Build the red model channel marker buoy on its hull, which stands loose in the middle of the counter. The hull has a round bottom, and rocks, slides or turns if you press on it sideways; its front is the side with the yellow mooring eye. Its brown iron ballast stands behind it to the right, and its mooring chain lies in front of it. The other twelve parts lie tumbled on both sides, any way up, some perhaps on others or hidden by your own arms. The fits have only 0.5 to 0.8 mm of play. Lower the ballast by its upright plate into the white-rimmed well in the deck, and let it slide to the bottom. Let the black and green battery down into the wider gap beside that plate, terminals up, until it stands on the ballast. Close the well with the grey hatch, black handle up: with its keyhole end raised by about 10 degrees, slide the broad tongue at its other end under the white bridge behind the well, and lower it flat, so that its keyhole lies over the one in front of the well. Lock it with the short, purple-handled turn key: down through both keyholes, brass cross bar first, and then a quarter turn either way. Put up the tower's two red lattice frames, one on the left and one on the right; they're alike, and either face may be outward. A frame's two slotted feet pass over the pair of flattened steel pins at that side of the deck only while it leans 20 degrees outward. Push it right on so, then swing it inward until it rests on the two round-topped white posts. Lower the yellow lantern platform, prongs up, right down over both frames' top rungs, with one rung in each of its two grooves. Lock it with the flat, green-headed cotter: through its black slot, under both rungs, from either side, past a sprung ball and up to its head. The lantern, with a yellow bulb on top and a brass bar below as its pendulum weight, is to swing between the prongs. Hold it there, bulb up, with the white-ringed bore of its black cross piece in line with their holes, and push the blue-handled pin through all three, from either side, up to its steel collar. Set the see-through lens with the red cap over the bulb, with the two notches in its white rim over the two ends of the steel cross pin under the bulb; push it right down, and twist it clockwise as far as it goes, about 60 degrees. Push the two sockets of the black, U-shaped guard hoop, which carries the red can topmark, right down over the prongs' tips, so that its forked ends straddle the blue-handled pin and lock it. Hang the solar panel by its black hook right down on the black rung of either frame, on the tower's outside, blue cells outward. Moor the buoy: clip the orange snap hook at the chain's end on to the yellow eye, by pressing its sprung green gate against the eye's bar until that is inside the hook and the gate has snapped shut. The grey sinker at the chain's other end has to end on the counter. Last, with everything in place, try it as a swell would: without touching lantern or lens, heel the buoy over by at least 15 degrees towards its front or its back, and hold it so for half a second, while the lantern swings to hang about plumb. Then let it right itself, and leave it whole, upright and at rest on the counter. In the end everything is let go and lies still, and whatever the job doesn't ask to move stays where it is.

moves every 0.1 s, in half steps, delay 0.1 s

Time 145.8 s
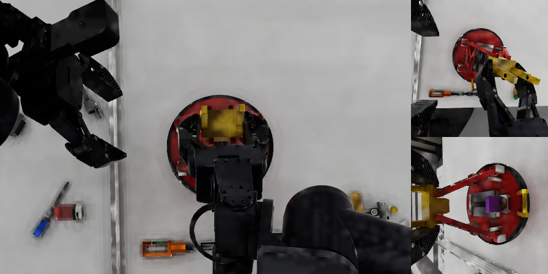C575 R502724316495571570400498495058e587672247 L469718309551584482513471405091e404653245

R501504498498500499508
R501502498500500500506
hold
hold
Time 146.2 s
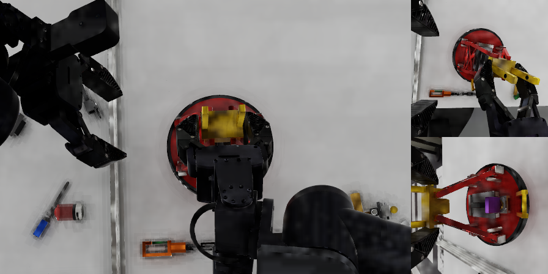C575 R502724316495571570400498495065e587672247 L469718309551584482513471405091e404653245

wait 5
R502484484
R501468468
R500450450
R502440438
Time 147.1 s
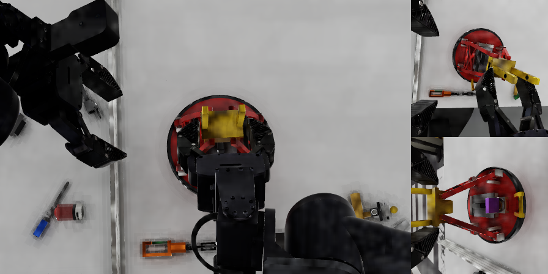C575 R503719310496571570400499495065e589672245 L469718309551584482513471405091e404653245

R515458451486518512494
R527482465472538524494
R558504476467546527490
R578518474465546529492
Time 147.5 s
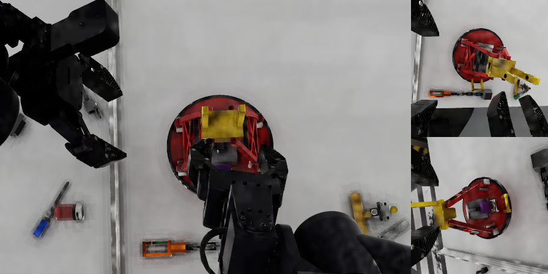C575 R509714301499581558402486517059e594673240 L469718309551584482513471405091e404653245

R608532477466546525489
R615540477468546526492
R623546480470544523492
R623550480471542521500
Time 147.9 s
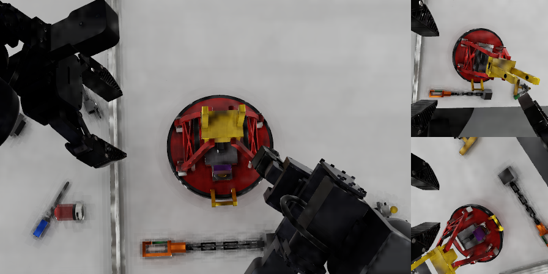C575 R531723296498593537417478552048e607669230 L469718309551584482513471405091e404653245

R622552485471540521500
R624554486471540521500
R627558488471544521500e552454452
R622562488469546521500e539462459
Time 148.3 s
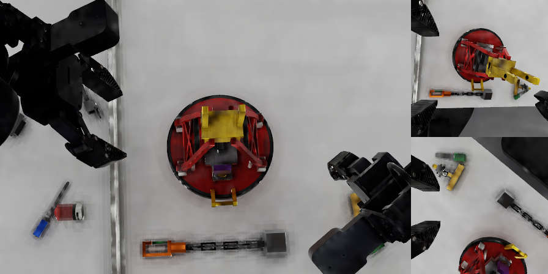C575 R554734292489598518440479577045e619660220 L469718309551584482513471405091e404653245

R611562489466548522500
R600558493467548523500
R571550496466548525500
R548544496466548525500
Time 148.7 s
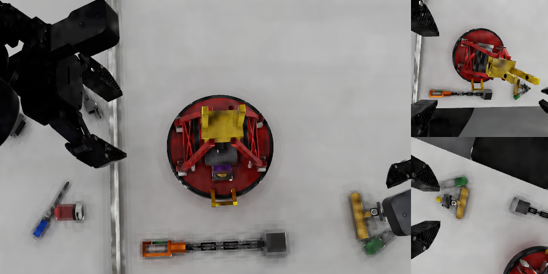C575 R573746289474597499472494596045e623657216 L469718309551584482513471405091e404653245

R518522503481528515500
R508506506495510504500
R497496508
R495498504
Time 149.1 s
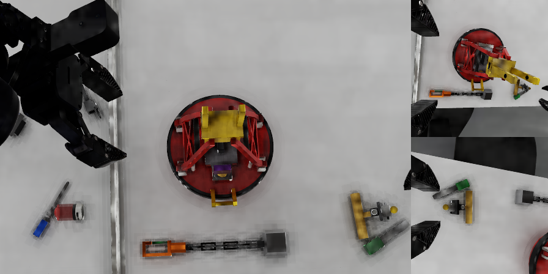C575 R576749289468595494485501599045e621659216 L469718309551584482513471405091e404653245

R496498502
R496498502
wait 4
R481524498
R464548495500502503500
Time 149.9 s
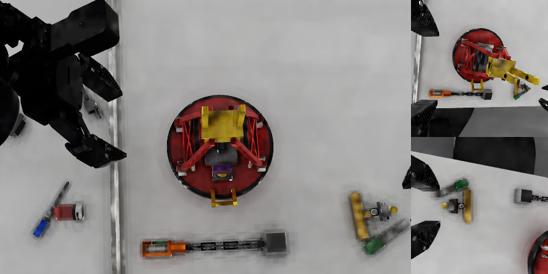C575 R574750290468595495485500599045e620661216 L469718309551584482513471405091e404653245

R462550491
R475552493
R478556499
R486538495
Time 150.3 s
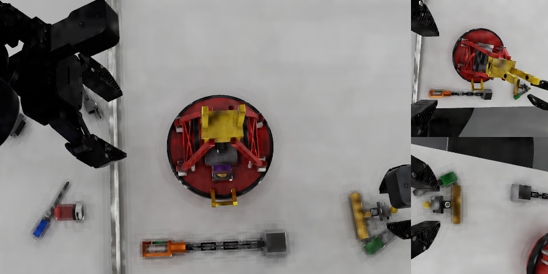C575 R568761289466594495486500599045e616666217 L469718309551584482513471405091e404653245

R492524497
R497524500
R495520496
R500508497
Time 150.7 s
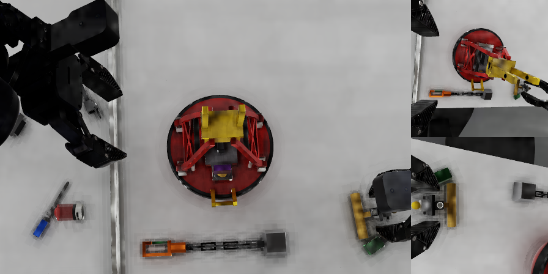C575 R566765288466594495486501599045e613668217 L469718309551584482513471405091e404653245

R502502501501500498460
R502502501501500498460
R500502500500500500465
R500502500500500500471
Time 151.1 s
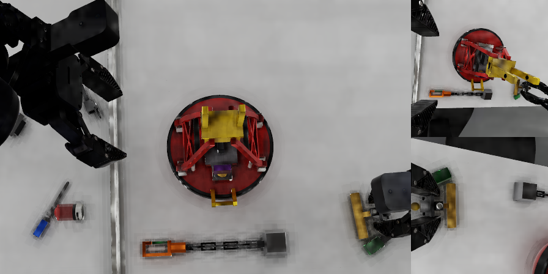C575 R566765289467594495486500599030e613668217 L469718309551584482513471405091e404653245

R501502498500500500471
R501502498500500500471
R500490500
R501480498
R502452501
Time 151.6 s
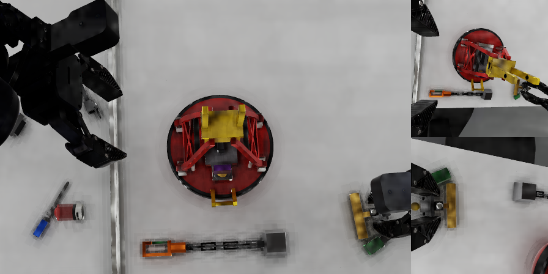C575 R566763288466594495486500599030e614668217 L469718309551584482513471405091e404653245

R503432502
R502452504
R502484501
hold
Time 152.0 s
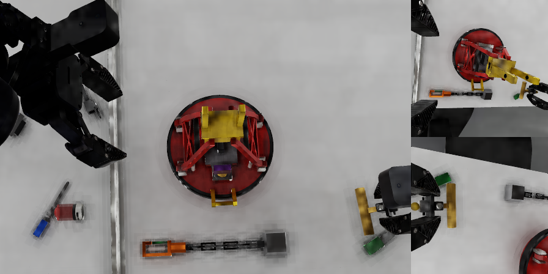C575 R566755289466594495486500599030e616665216 L469718309551584482513471405091e404653245

hold
hold
R473500512
R452504524
R456502522
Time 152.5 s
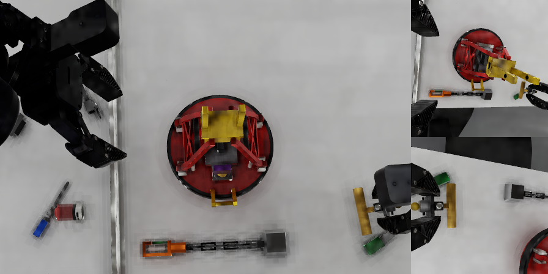C575 R562756290467594495486500599030e614667218 L469718309551584482513471405091e404653245

R471512518
R475520516503500500490
R470520513
R479516511
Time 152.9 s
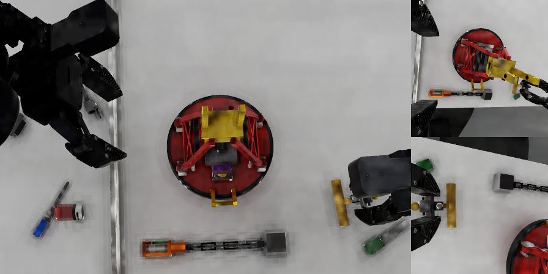C575 R556759293466594496486500599030e610671221 L469718309551584482513471405091e404653245

R484510511
R492510507
R498512503
R500514503
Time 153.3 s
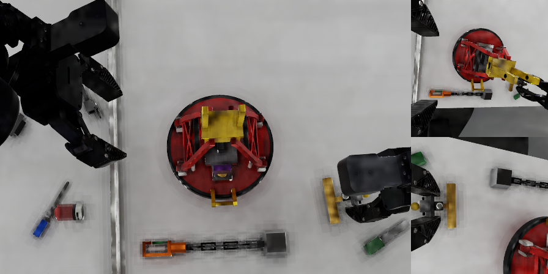C575 R555762294466594496486499599030e607672222 L469718309551584482513471405091e404653245

R498512503
R498512503
R498512503
R498508503
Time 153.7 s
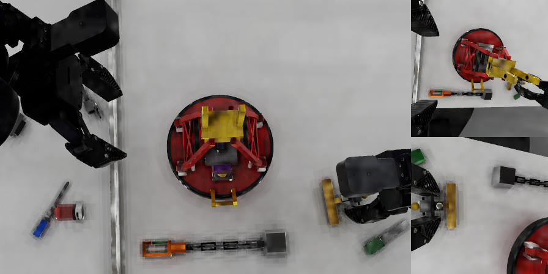C575 R555764294466594496486500599030e606673222 L469718309551584482513471405091e404653245

R498502503
R498498503
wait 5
R499500502500500500514
R499500502500500500510
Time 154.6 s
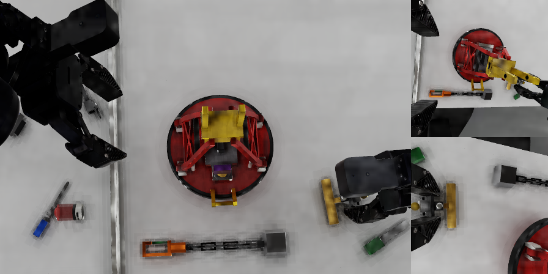C575 R554765294466594496486499599030e606673222 L469718309551584482513471405091e404653245

R500500500500500500508
hold
hold
hold
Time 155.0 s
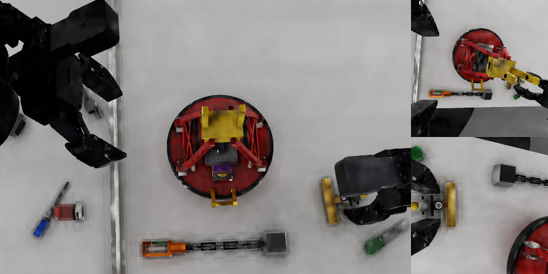C575 R554764294466594496486499599038e607673222 L469718309551584482513471405091e404653245

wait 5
R504488501
R509476502
R518456503
R520442503
R522442487500482487500
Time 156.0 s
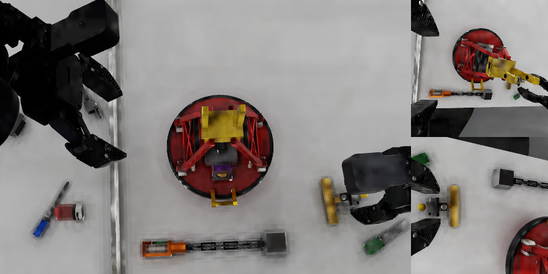C575 R557757294467594496486499599038e610670222 L469718309551584482513471405091e404653245

R521450469499464474500
R516458446500456470500
R515464431497458470500
R511484433497458470500
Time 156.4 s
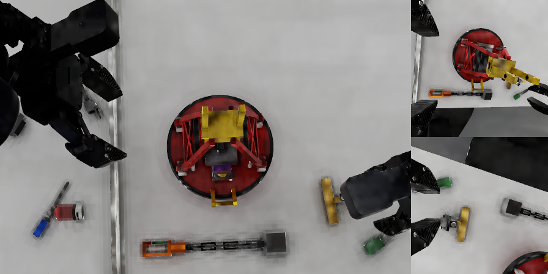C575 R562748284489599488460507591038e615665223 L469718309551584482513471405091e404653245

R507500448497456470500
R502504471498474483500
R495500494500492497500
R498498503
